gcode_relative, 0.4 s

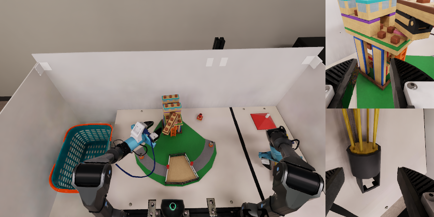R 194 -499 77, -28 -42 -86, -37 -78 50, 75. L 409 111 140, 70 -68 -23, -70 -71 0, 43. Camera -80 70 905, 63 0 -78, -2 -100 -1

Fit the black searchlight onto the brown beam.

T1 G91 G1 X1.7 Y-3.4 Z-19.0 A0.5 B-0.2 C0.4 S73.8
T2 G91 G1 X0.0 Y0.0 Z0.0 A0.0 B0.0 C0.0 S43.3
